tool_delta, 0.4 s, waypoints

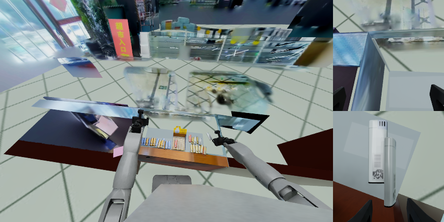R 488 958 310, -10 90 42, 97 0 23, 36. L -229 726 439, -8 61 79, 99 17 -3, 89. Base. Camera 1003, -1 81 58, 100 1 0

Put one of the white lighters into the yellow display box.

R494508512498499500499 L500500500500500500500 B500500500
